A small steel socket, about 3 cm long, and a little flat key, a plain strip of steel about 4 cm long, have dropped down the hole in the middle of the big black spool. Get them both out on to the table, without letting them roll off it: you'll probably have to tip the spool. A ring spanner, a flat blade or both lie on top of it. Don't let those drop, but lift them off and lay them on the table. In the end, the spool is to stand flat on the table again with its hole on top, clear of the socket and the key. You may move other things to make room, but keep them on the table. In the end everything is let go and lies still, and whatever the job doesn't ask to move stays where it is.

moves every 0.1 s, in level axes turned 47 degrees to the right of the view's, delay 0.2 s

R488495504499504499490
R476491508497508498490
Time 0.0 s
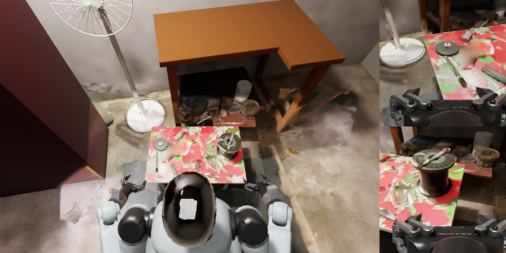C545 R586719512430559539549500587102e683680402 L472723389459559569586500551102e587686302

R453478511496511498472e554455619
R443479510494513494477e539452671
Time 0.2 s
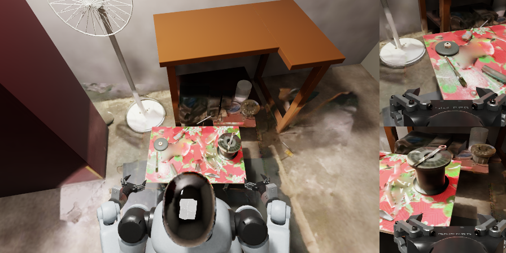C545 R584719514433561543554501584096e684681406 L472723389459559569586500551102e587686302

R434486510490518490468e490481696
R425489512488522487480e432517700
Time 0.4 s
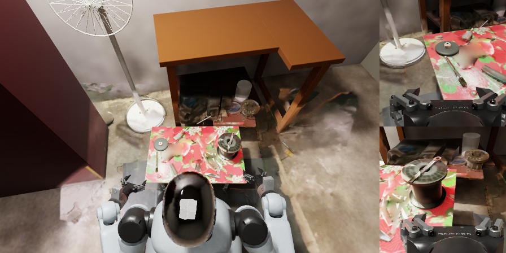C545 R579715517435560546559502581086e690678416 L472723389459559569586500551102e587686302

R420496515487525482477e380543687
R418500519486527478486e354493709
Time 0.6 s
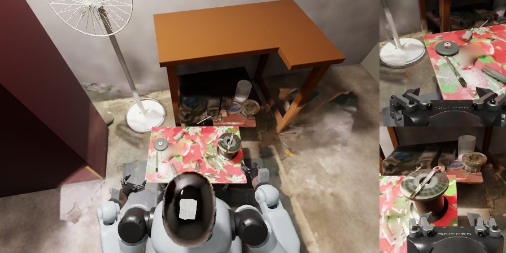C545 R566710520437560549566508575061e691677440 L472723389459559569586500551102e587686302

R421502520488525475485e346425718
R432503524490525470491e341375704
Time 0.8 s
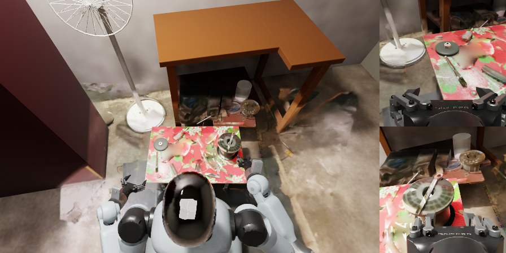C545 R555709522440562550573516567048e682684459 L472723389459559569586500551102e587686302

R462508532493525467493e360357669
R489510545497527464500e379353636
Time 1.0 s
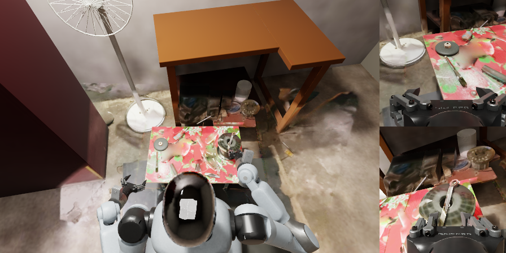C545 R538708519439564547574524563039e667686478 L472723389459559569586500551102e587686302

R514507554501527466500e408365602
R530502559505525470500e436384572
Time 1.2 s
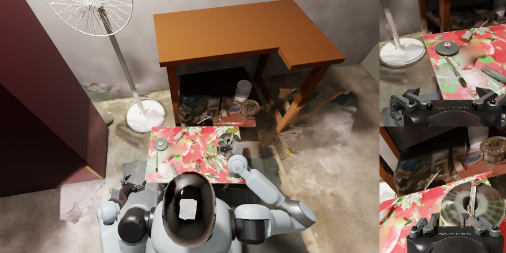C545 R525709515441570542575526561035e653680495 L472723389459559569586500551102e587686302

R535495557507521477500e461409545
R527489545507513487500e481442523
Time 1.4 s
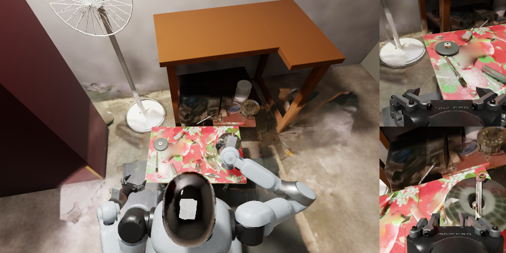C545 R523712516454577543581518555034e641668508 L472723389459559569586500551102e587686302

R506488522506503497500
R501499502
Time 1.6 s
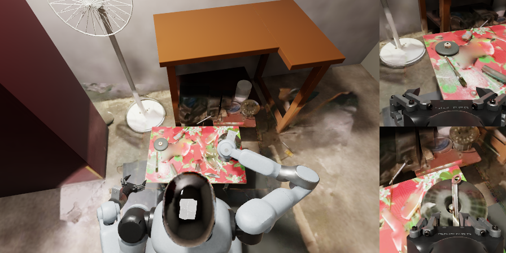C545 R530711526471581551590504544034e634653516 L472723389459559569586500551102e587686302

hold
hold
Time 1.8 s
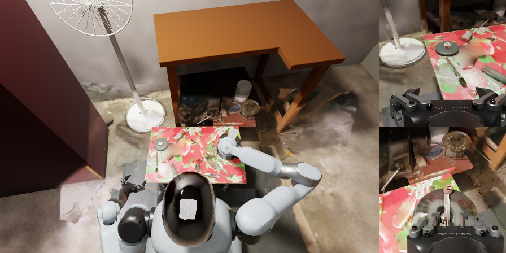C545 R531710529473580553590501543034e634650517 L472723389459559569586500551102e587686302

hold
R495509508
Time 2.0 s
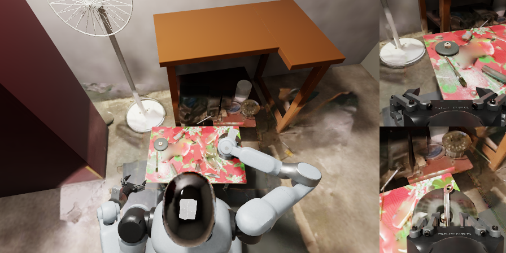C545 R531710529473580554590501543034e633650517 L472723389459559569586500551102e587686302

R490518516
R492524518
R494523515e493497502
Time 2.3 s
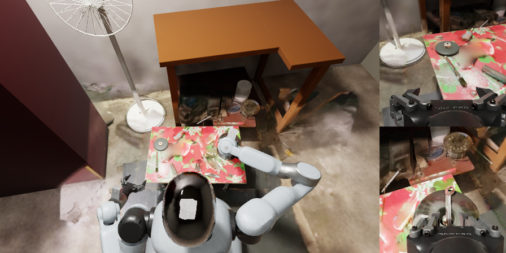C545 R529711531472580554590502544034e633650517 L472723389459559569586500551102e587686302

R497515509e495493503
R500509505
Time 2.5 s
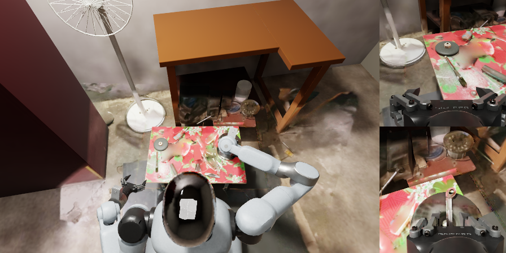C545 R528716534473580554590502543034e632651517 L472723389459559569586500551102e587686302

R499509501
R500507500499500500465
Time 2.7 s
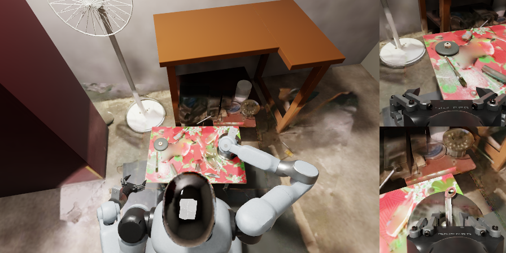C545 R527719536473580554590501543034e631650517 L472723389459559569586500551102e587686302

R501504500499500500465
R501501500500501500478
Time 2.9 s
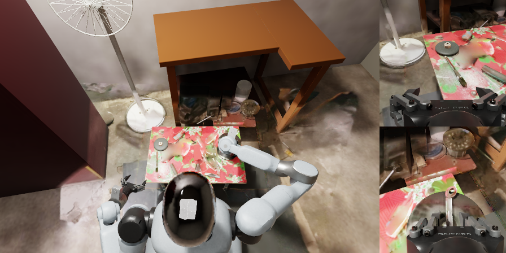C545 R527720536473580554590501543028e631650517 L472723389459559569586500551102e587686302

R501501501500501500489e498496501
R500501500500500500489
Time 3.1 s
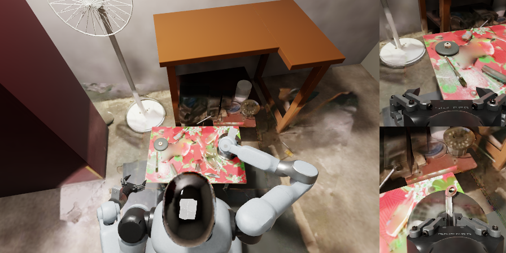C545 R527721536473580553590502543011e631650517 L472723389459559569586500551102e587686302

R500501500500500499489
R501487500
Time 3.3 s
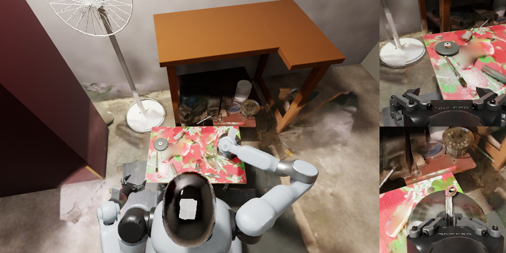C545 R527721536473580554590502543011e631649517 L472723389459559569586500551102e587686302

R500473500
R497477502
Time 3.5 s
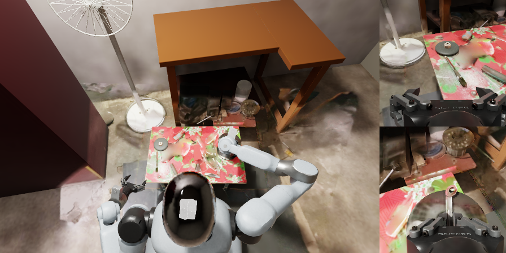C545 R527720536474580553590501543012e630648517 L472723389459559569586500551102e587686302

R497489502
hold
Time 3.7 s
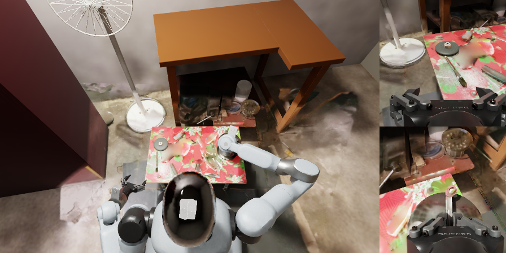C545 R527715536474581553590501543012e630647518 L472723389459559569586500551102e587686302

hold
R503499493500494500490
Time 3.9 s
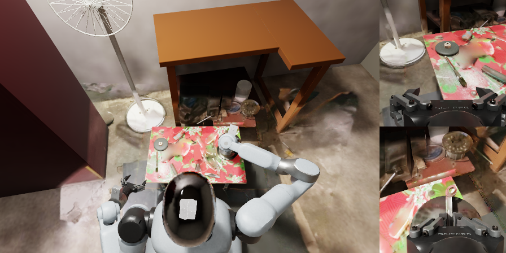C545 R527714536474580554590501543012e631646518 L472723389459559569586500551102e587686302

R507499485500488500490
R513500472500481500490
R516501463500475500490
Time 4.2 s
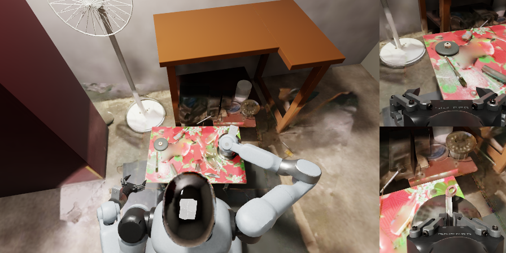C545 R527714534471580552588501548012e633646517 L472723389459559569586500551102e587686302

R519502459499473500490
R520502459499474499490
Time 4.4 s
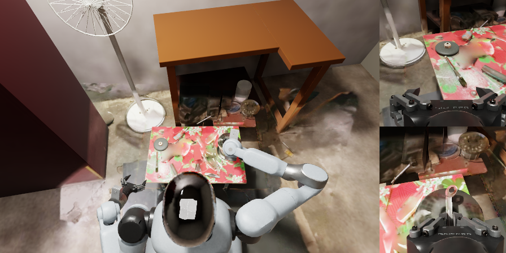C545 R529713528462580547579501562012e641644516 L472723389459559569586500551102e587686302

R520502460500474499490
R520502460500474500490
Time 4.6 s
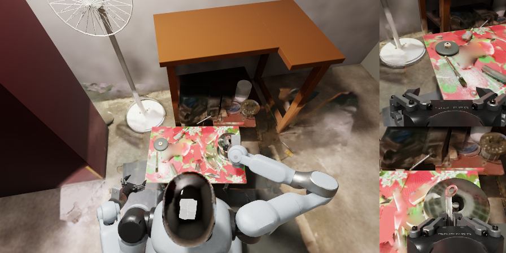C545 R531713522455580540568502573012e649642514 L472723389459559569586500551102e587686302

R520511462499475499490
R519520464499475499490
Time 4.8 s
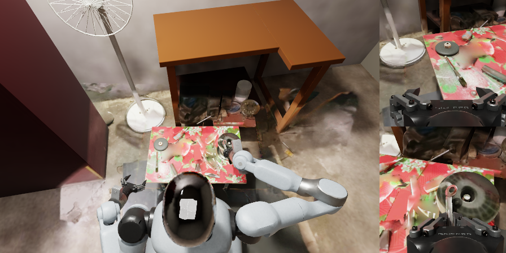C545 R535713512446580528547501588012e660638509 L472723389459559569586500551102e587686302

R513538479499483499490
R507554494499492498490
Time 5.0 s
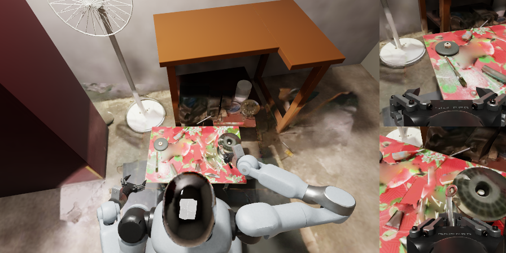C545 R537715504441579517529501596012e667636506 L472723389459559569586500551102e587686302

R503561500499496498490
R502562501499497498490
